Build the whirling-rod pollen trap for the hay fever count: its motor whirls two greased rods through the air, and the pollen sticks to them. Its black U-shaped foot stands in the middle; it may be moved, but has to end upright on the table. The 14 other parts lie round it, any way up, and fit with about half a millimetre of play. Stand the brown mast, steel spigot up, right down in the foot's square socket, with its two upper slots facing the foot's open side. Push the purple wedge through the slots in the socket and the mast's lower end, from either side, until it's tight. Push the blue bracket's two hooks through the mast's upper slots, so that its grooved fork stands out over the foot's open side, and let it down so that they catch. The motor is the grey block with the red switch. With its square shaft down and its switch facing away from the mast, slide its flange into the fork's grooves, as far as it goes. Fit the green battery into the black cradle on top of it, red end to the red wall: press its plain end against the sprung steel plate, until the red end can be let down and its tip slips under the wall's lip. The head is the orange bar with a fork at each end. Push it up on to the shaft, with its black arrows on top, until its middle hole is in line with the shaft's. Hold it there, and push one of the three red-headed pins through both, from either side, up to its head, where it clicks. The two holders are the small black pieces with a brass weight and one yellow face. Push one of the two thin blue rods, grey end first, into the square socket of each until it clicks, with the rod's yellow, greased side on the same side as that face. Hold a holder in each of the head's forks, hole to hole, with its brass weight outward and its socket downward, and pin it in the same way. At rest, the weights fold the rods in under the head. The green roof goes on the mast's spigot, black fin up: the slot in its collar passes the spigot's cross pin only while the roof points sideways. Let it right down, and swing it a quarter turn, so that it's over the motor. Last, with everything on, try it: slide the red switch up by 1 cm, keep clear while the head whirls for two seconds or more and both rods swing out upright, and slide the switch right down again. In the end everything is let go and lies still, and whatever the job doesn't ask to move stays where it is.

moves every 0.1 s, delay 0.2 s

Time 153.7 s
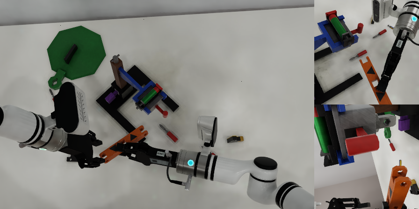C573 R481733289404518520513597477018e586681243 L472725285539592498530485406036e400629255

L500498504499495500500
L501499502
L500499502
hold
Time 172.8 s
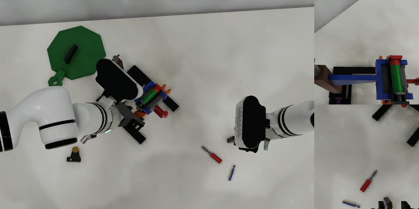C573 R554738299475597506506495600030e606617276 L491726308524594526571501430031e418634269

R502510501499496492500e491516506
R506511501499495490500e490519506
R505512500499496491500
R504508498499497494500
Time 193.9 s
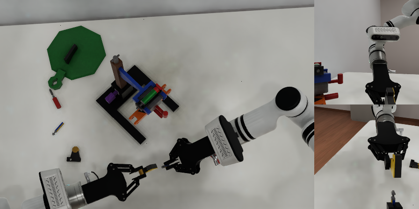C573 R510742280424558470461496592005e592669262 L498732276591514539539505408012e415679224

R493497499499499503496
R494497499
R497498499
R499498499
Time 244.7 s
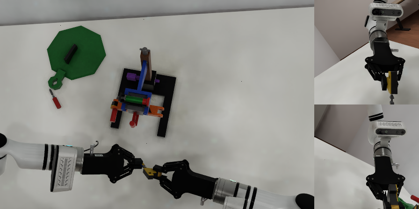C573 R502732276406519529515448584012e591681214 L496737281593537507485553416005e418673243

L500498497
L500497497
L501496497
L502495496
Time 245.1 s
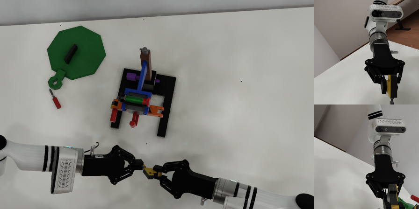C573 R502732276406519529515448584012e591681214 L497736281592538508485553416005e416673241

L502496496
L502495496
L501498498
hold
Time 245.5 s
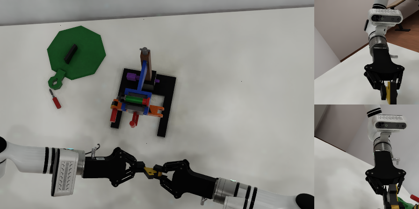C573 R502732277406519529515448584012e591681214 L498734279592538507485553416005e414672239

hold
hold
R506500493 L500499499500500500514
R512500486 L500499499500500500510
R520501477 L492498500500500500507
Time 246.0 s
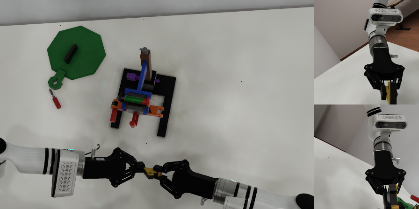C573 R502732276406519529515447584012e592681214 L498734279592538508485553416005e413672238

R523500474 L484496500
R523500475 L480494500
R523499476 L480493499
R514499486 L487496499479491498517
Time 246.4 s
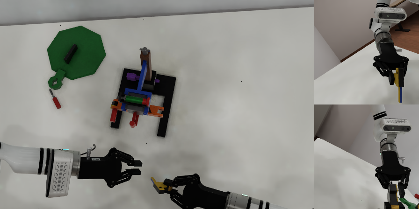C573 R509732267406519528515447584012e594678208 L494732278592538507485552416014e411671238

R506500496 L495499500458482496517
L499501500452479496511
L499501501452479496500
L498502501453479495500
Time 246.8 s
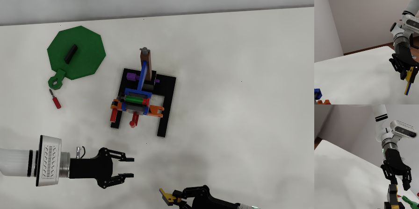C573 R513732262406519528515448584012e595676205 L491730278592538507502514401029e409670237

L498502502453479495500
L498502501452480495500
L497501501453480496500
L491504506469485504500
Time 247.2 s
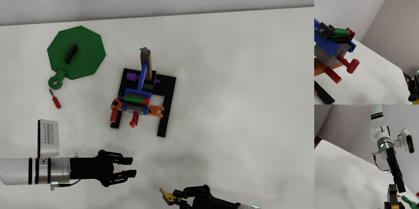C573 R513732262406519529515448584012e595676205 L491731278592538508529444422030e406668234

L484507512484491512500e481478499
L476509518489493515500
L474510518491493515500
L473510520491493516500
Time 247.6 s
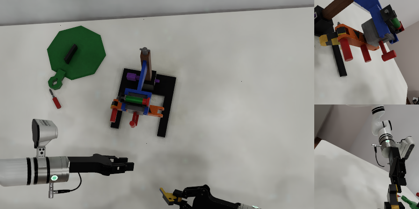C573 R513732262406519529515448584012e595676204 L488732281587548508547421460030e400662234

L473508521491493515500
L473507522493492515500
L473508521493492515500
L474507522493491514500
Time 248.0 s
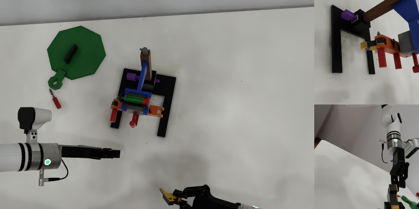C573 R513732262406519529515448584012e595676204 L479736287576564508564427477030e396652239

L475506524494491514500
L476506522494491514500
L476505523495491514500
L477504523496491514500e513480521
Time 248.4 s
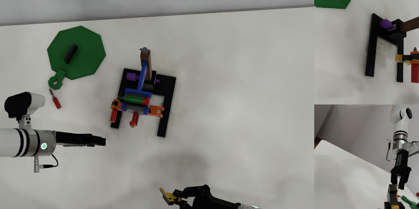C573 R513732262406519529515448584012e595676204 L467741295558581509581441499030e398640250

L478504524496491514500e516483521
L477506522496491514500
L478506522496490514500
L480505523498490514500
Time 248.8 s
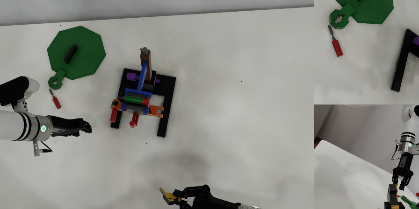C573 R513732262406519529515448584012e595676204 L457744303540591508590460518030e404632259

L479507519497491514500
L488504511499496508500
L491503510499496507500
L487505510498493508500
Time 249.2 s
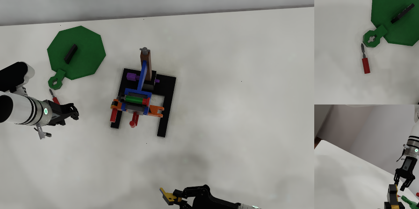C573 R513732262406519529515448584012e595676204 L448747311521597509591478534030e411629266

L488504511499495508500
L494503506499497505500
L494503505499497505500
L493503505500496505500e504509501
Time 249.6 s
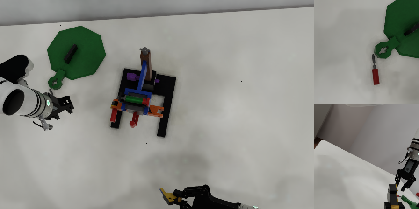C573 R513732262406519529515448584012e595676204 L444748315510599508590487542030e416631268

L494503505500497505500e502511500
L492504502499497505500
L493504502499497504500
L495502505500498504500
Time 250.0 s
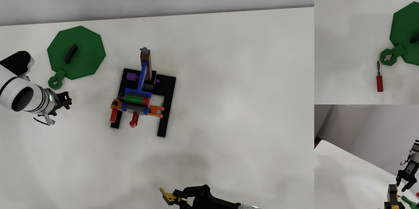C573 R513732262406519529515448584012e595676204 L442748318504600509588492546030e417633269

L496502504500498504500
L498501502e500510498
Le496509496
L496502497
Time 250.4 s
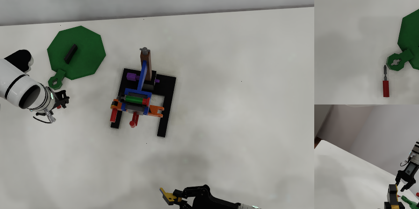C573 R513732262406519529515448584012e595676204 L439749319498600508586498551030e420634270

L498501498
hold
hold
hold
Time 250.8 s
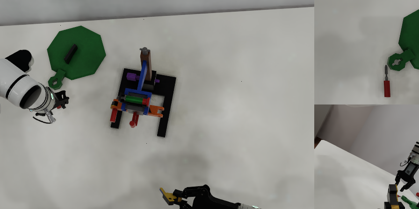C573 R513732262406519529515448584012e595676204 L439750319497600507586499551030e420636270

hold
hold
hold
L498505504
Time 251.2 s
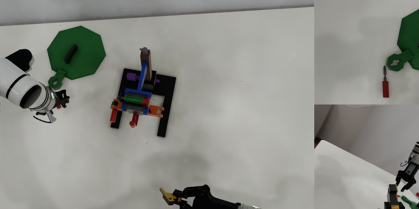C573 R513732262406519529515448584012e595676204 L439750319497600508586498550030e420637270

L496510508
L496514508
L497514507498498499500e510525497
L498515505e511525497
L496518498
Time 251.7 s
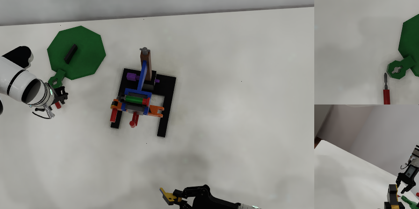C573 R513732262406519529515448584012e595676204 L437753324498600508586498550030e422641270

L500514498
L502508501
L502507500
L501507500
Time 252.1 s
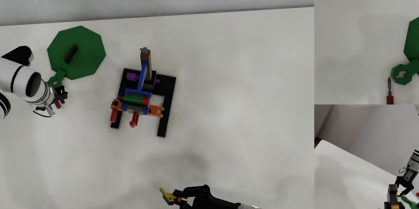C573 R513732262406519529515448584012e595676204 L436758324497600507586499551030e426648269

L501508500
L501508500
L502507500
L502504500500500500470
